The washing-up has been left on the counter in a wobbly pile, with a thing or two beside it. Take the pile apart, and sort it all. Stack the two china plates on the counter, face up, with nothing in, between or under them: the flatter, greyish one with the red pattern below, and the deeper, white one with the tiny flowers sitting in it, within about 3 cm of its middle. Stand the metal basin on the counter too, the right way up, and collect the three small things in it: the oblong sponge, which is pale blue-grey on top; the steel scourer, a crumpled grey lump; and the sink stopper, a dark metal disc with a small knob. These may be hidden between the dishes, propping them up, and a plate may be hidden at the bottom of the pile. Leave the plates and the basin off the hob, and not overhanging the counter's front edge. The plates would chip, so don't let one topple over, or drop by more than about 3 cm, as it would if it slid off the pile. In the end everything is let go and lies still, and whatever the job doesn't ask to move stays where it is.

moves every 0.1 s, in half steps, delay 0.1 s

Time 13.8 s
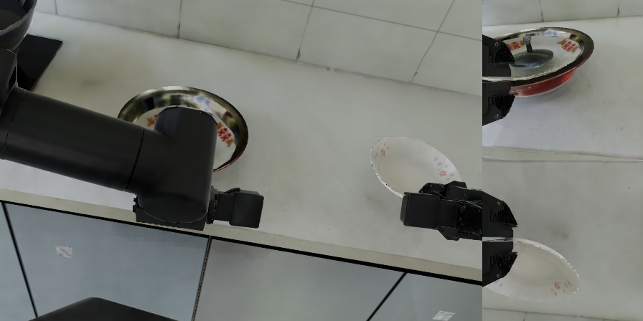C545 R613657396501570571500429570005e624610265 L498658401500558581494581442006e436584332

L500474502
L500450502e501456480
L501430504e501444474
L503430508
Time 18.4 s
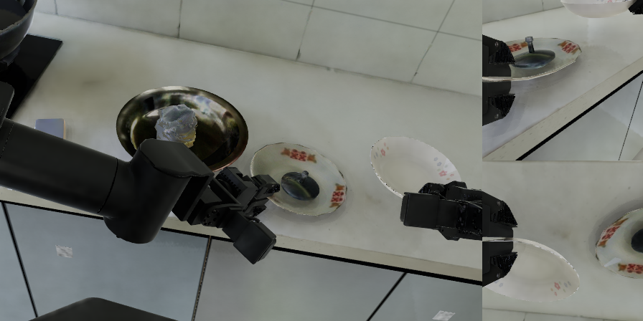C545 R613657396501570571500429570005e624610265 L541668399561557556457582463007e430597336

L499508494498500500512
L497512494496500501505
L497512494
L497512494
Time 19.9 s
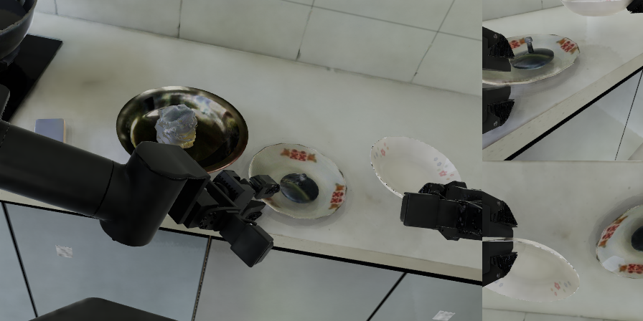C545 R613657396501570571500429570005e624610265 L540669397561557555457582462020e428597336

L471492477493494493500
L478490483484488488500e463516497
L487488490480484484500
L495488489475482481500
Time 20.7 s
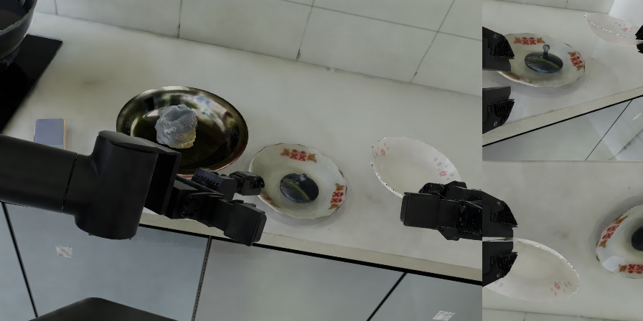C545 R613657396501570571500429570005e624610265 L534664392563557553484576437020e418602335

L504490501475480479507
L511492509475482479507
L516496514473482479509
L522496515473480479506e517542506
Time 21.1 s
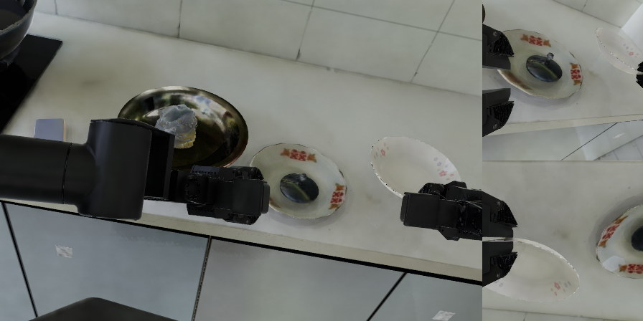C545 R613657396501570571500429570005e624610265 L535661393564557551505563423025e417608335

L524498515475480479508e521544507
L526500513473482477506
L522500515473482479509
L522496515475480479506
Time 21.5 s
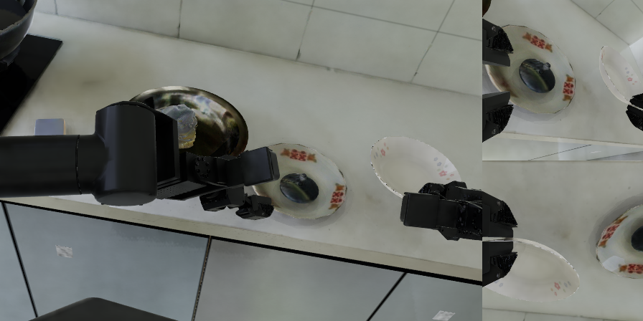C545 R613657396501570571500429570005e624610265 L540660397566556549527543414035e422615336

L526496513475480479508
L526500513473482479506
L522500513473482479509
L520498514478484483506
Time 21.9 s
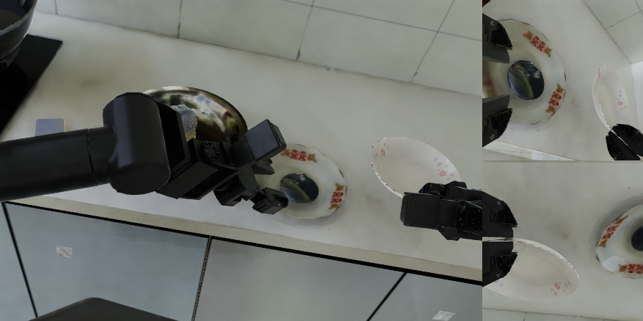C545 R613657396501570571500429570005e624610265 L544659400568555549543525413042e426620337

L515500508484490488500
L515500506489492489500
L511500507487490490500
L513500504487490490500
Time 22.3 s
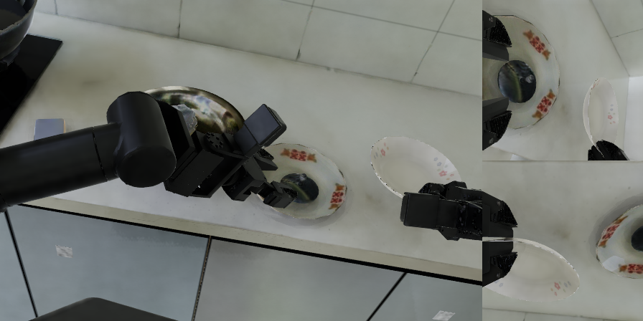C545 R613657396501570571500429570005e624610265 L547659403569554548553509415047e429623337

L513500504489492491500
L510502503491494491500
L508500503491494491500
L506502501494496497500
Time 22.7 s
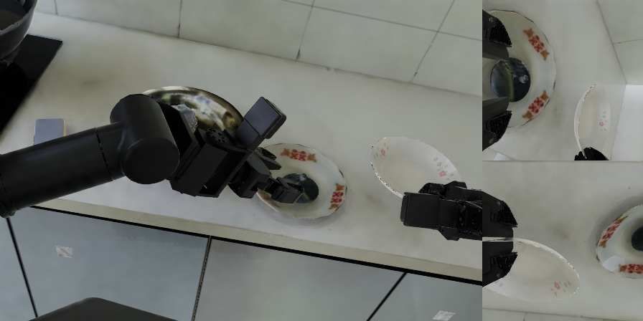C545 R613657396501570571500429570005e624610265 L549658404569553549557501418047e431625337

L504502499
L502502498
hold
hold
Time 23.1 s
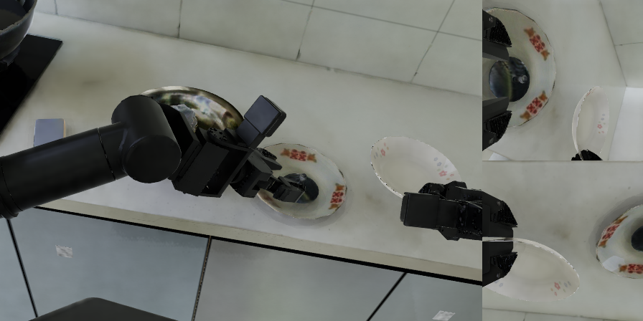C545 R613657396501570571500429570005e624610265 L549658404569554548558498419047e433626337

L508506503
L517512510
L531522520502502498500
L538526529
L534530526
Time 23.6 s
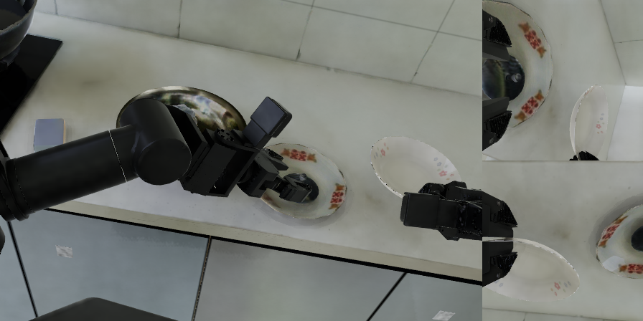C545 R613657396501570571500429570005e624610265 L554661407570553548557497418047e436626337

L529526519
L518518514
L511512509
L505506505500500500460
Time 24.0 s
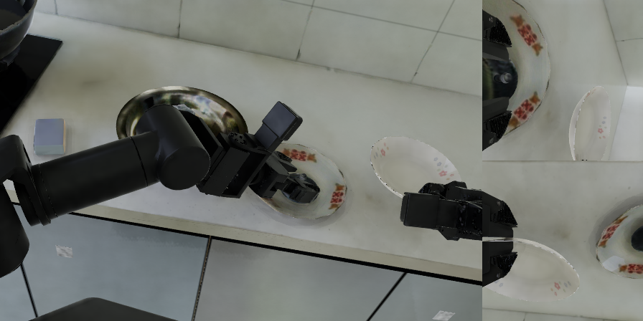C545 R613657396501570571500429570005e624610265 L559665410570553548557497418047e443626337

L502504502500500500460
L500502502500500500462
L500502500502500500480
L500502500502500500487
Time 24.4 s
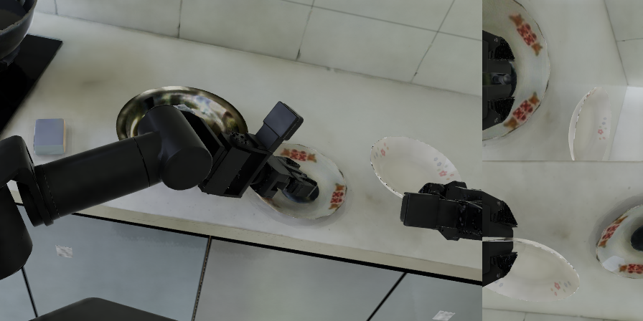C545 R613657396501570571500429570005e624610265 L559665411571553547557497418014e444626336

L500502500500500502487e498492502
L496488501500500502487e496484502
L494474499
L493446495
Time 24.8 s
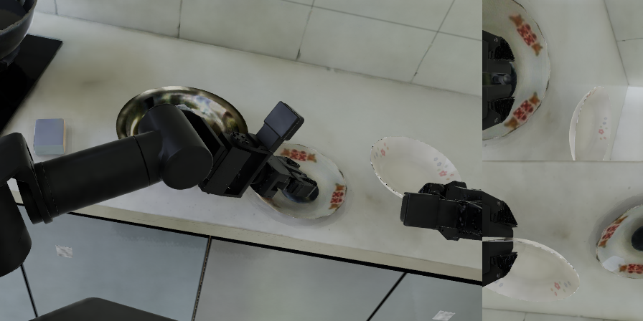C545 R613657396501570571500429570005e624610265 L559665411570553548557498418014e444624337

L493424493
L495430495
L496448497
L498476496
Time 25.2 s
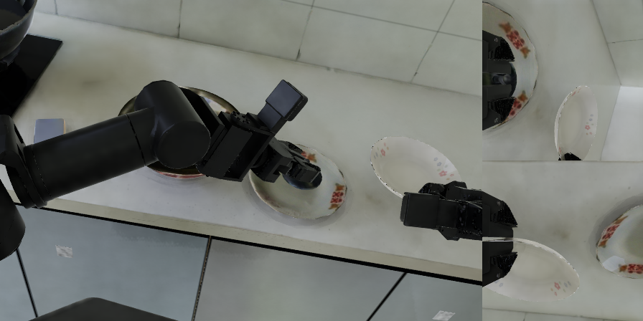C545 R613657396501570571500429570005e624610265 L557653410570553548557498418014e442620337

L500486500
L502494500
L502496498
L502496498
L502496498
hold
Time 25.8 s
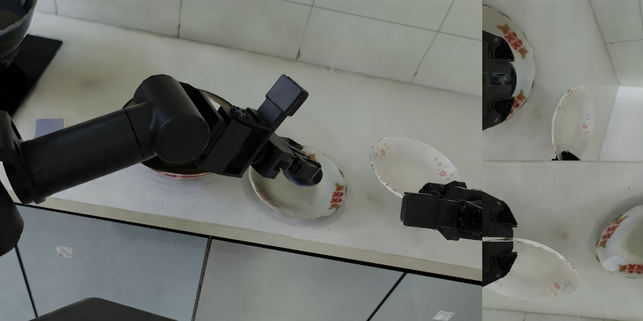C545 R613657396501570571500429570005e624610265 L557651409570553548557498418014e442618338

hold
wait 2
R490500499 L492496503
R482500500498498500495 L483494506500498500490
R460500501 L464490517502494500490
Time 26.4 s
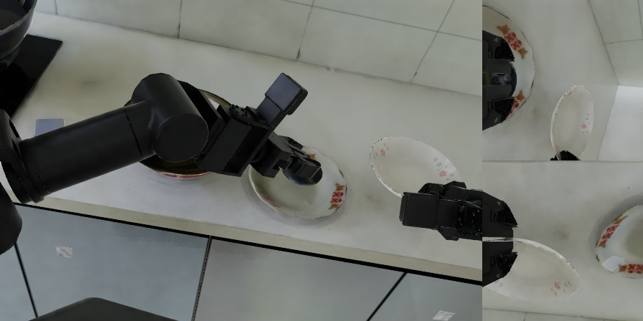C545 R611657395501571571500429571005e624610266 L556651410570553548558498418014e440618338

R448500501496496501495 L452484522502494500490
R436500500496494501495 L443482525500494500490
R436498502496494499495 L439482526500494500490
R436496502496494499495 L439486526502492498490
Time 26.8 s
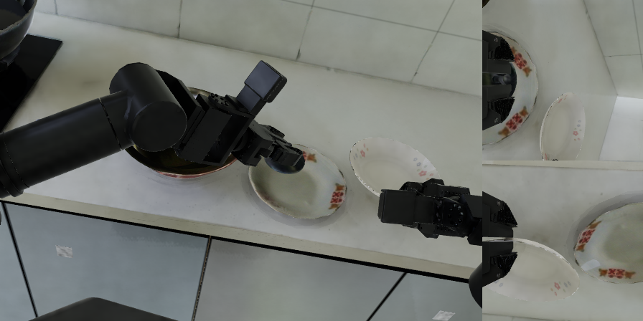C545 R602658395499573568499432573005e623609269 L546648414568553551561498421014e434618338

R434494500496494501495 L437492526502492498490
R436494500498494500495 L437500524500494500490
R434496502498494500495 L437504524500494500490
R434496502496494499495 L437504524502492500490
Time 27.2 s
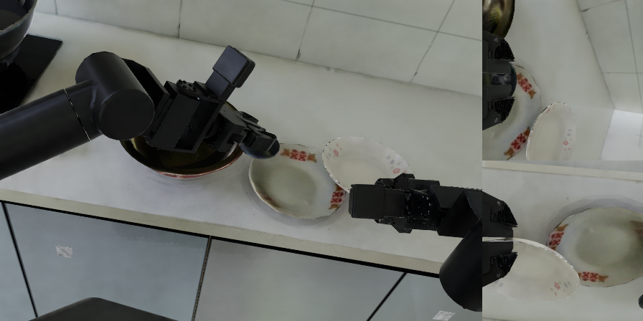C545 R589659395497575566496434575005e621607274 L533646419566551555565499424014e425617337

R434496502496494499495 L435504524502492500490
R434496500496494501495e486504534 L435506526502494500490
R436496500496494501495e486506536 L435506526502494500490
R436502502 L445520525502492502490
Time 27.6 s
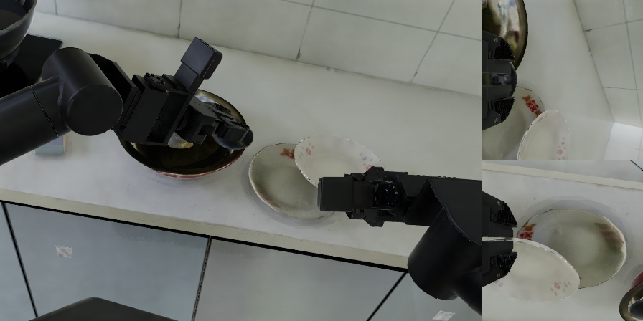C545 R574658396494578563492437577005e618606282 L519647425563550559569499427014e417619335

R437504500496496499495 L454532522502492502490
R447504499496496499495 L470546514
R460506499498496500495 L477550511500496500490
R472504502 L487546506500496500490e497536494
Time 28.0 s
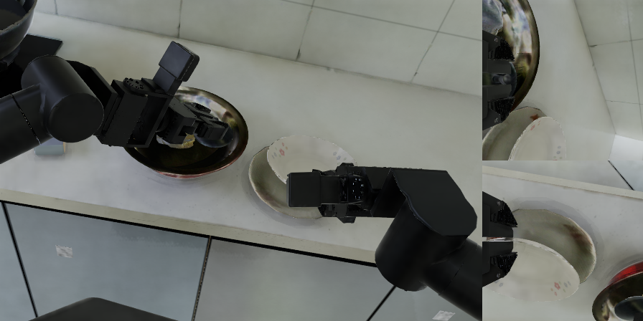C545 R563660396493579561490439578005e615606289 L512653428561550562572500430014e413622333

R482510500 L492538503e501532496
R488512502500498500495 L496530502
R494512499 L500524500
R496510499 L498520500
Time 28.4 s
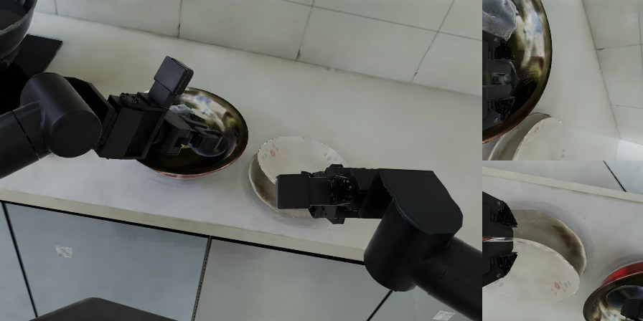C545 R560662396492579561489439578005e614606291 L511659429560550563572500431014e412626333

R496510501 L498520500
R496510499 L498514502
R500510498 L498516502
R502512500 L496518502
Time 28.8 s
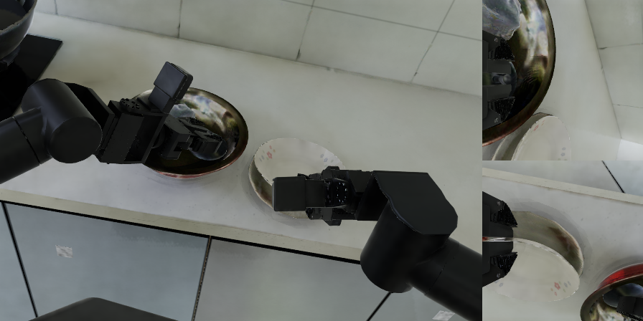C545 R559663396492579561489439578005e614606291 L511661429560549563572500431014e412628332

R502514500 L498520500
R502508500498500500514 L498512500500498502515
R502504498498500498513 L496506502500498502515
R502504498498500498511 L500504500500500500513
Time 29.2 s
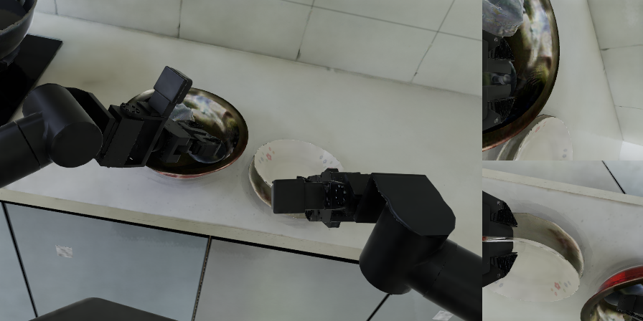C545 R559664396492579560489439579012e614607291 L511663429559550563573500431022e412629332

R502502498500500500505 L500504500500500500506
R502504498
R502504498
R500504498
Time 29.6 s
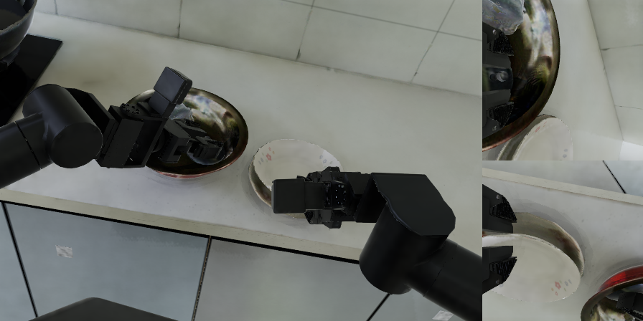C545 R559664396492579561489439578017e614607291 L511663429560550563573500431027e412628332

R500504498
hold
R501502496 L496486497
R501500494 L493470491
R501500492 L482448486498498500505
R501498494 L472434483498496500505
R501498496 L478448489
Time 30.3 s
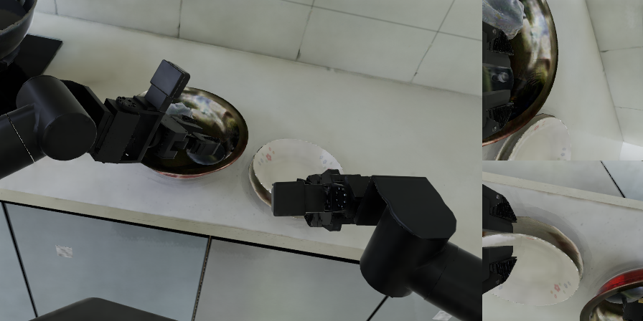C545 R559665395492579560489439579017e614607291 L508658427558551563574500432030e410626332

R503496494 L465468492494490499507
R503494492 L446484489488482502506
R504492487 L433484492488476502509
R504490485 L433490492486476502507
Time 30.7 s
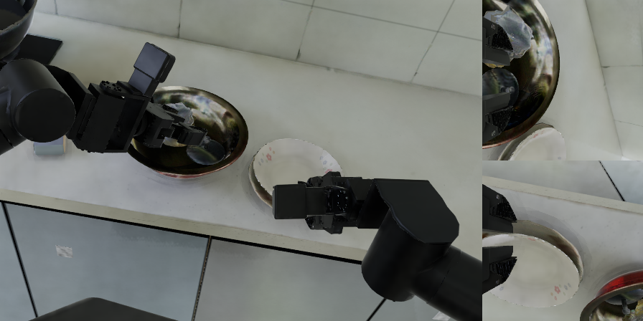C545 R560664393492579560489439579017e615607289 L497652425549556567582498442038e405624330

R504490483 L431496493484476502510e487508492
R502490484 L429496495486476502508e489510493
R502484484500500500513 L433498494486476502510
R502476484500500500513 L430502491484476502507
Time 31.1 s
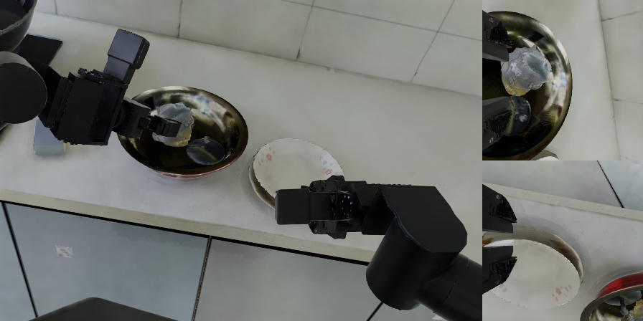C545 R560663389492580560489440579019e616606287 L482652424535564569591495459048e402624329

R502470486500502500526 L431500493484476502510
R502470486500502500520 L429496495486474502508
R502468486502500500528 L431496495486474502510
R502468488502500500520 L431496495486476502507
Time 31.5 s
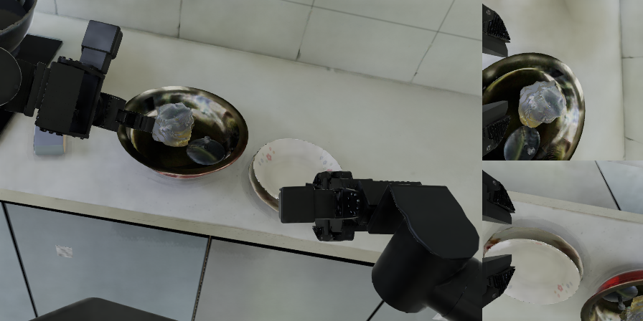C545 R561657386492580560489440579046e617605285 L467652423520572567597494477059e399623327

R503466490500500500523 L429496495486476502510
R503464490500500500515 L429498495486474502507
R501464492502500500519 L433508494486474502510e493502495
R499466492502500500513 L437518494486474502508
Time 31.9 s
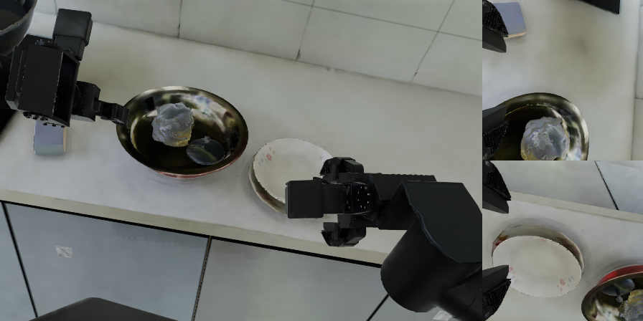C545 R561652384492580560489440579067e618603283 L454652422508578563600495494068e398622326

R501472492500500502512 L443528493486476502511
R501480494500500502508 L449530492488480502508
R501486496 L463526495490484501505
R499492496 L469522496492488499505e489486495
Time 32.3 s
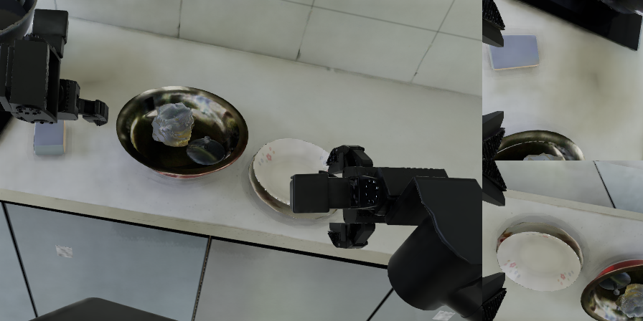C545 R561647383492580560489440579081e618602281 L443657421496582557599497510078e396622326

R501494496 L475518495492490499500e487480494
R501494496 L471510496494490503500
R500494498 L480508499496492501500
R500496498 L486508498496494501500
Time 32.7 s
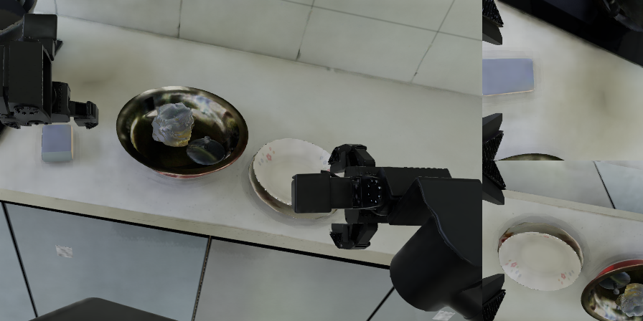C545 R561646382492580560489440579082e618602281 L437661420492585552598499518082e395620325

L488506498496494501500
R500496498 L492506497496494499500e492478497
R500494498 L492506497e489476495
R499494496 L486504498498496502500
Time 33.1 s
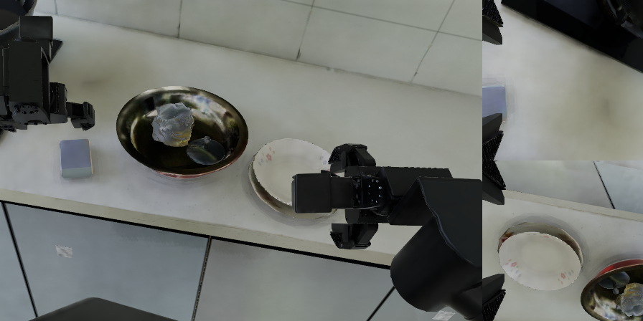C545 R561646382492580560489440579082e618602281 L435662420490586550598499521082e394619325

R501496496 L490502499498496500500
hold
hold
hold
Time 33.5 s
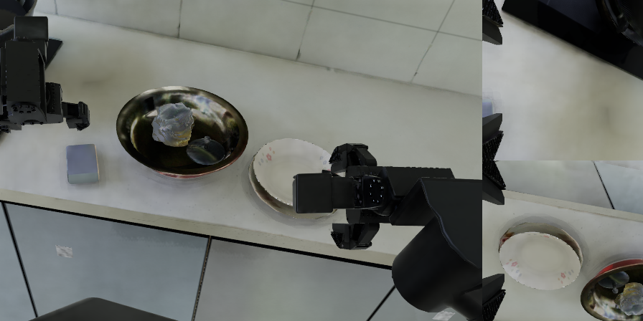C545 R561645381492580560489440579082e619602280 L433663420488586549597500524082e394618324

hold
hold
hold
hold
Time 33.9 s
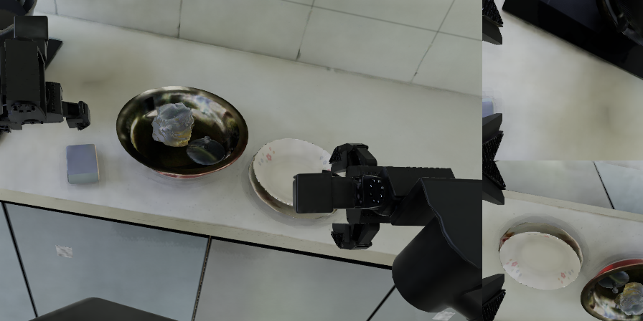C545 R561645381492580560489440579082e619602280 L433663420488587549597500523082e394618324

L509502491
L518504484502498502500
L537508471504498501495
L550510461506498501495
L555512455506498501493e487500490
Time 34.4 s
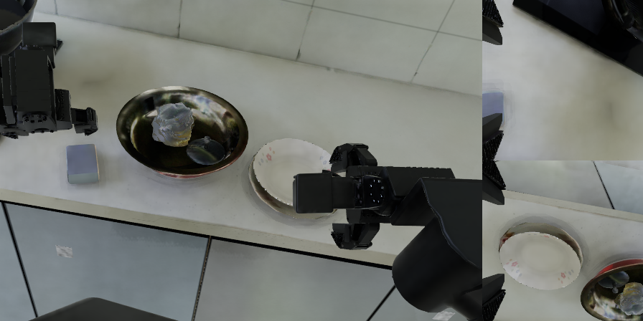C545 R561645381492580560489440579082e619602280 L439663416487585550597500525081e393619323

L553512455506498503494e491494493
L547512460506498503495
L548514468506498503500
L529532490
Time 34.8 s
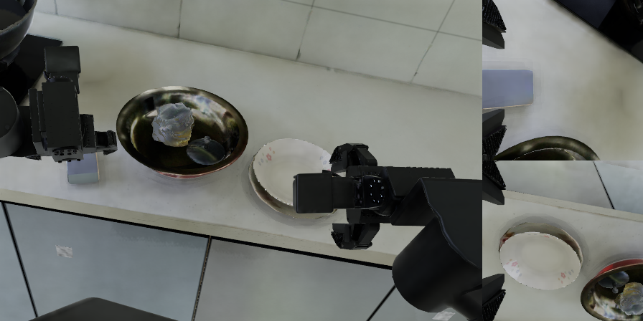C545 R561645381492580560489440579082e619602280 L449665408485583554596500528074e391620322

L515544510e509496507
L497542521e505488505
L493532523
L496520517
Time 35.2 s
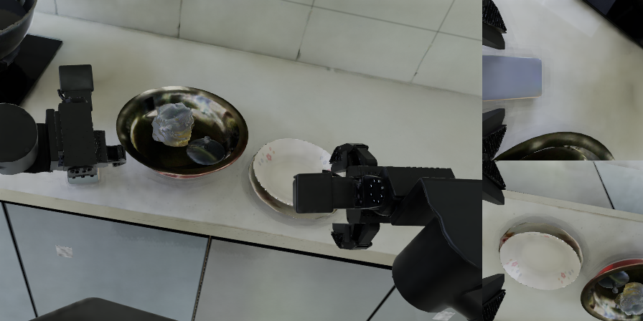C545 R561645381492580560489440579082e619602280 L452673410484582554596500528073e393621324

L497514510
L499508504502500502460
L500504502502500502460e498480500
L500502500500500500460e498480500
